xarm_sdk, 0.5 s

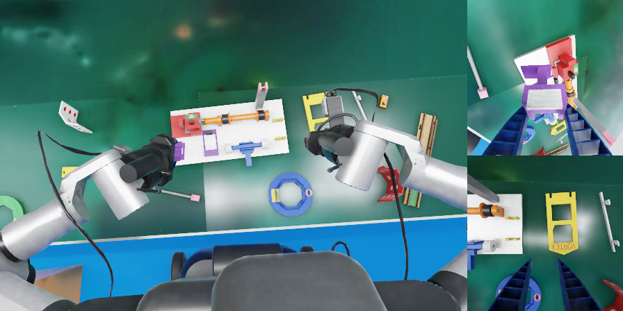R 360 -218 151, 34 2 -94, 5 -100 0, 36. L 342 163 156, 35 -26 -90, 91 -14 39, 45. Camera 184 21 1071, 15 -1 -99, -6 -100 0
right.set_servo_cartesian([360.3, -218.0, 151.4, -179.8, -20.0, 2.8])
right.set_gripper_position(303)
left.set_servo_cartesian([342.0, 162.5, 155.7, 156.6, 10.7, 76.6])
left.set_gripper_position(375)

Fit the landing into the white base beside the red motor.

right.set_servo_cartesian([360.2, -218.0, 151.3, -179.8, -20.0, 2.8])
right.set_gripper_position(304)
left.set_servo_cartesian([384.2, 88.4, 133.7, 157.4, 28.0, 82.0])
left.set_gripper_position(0)
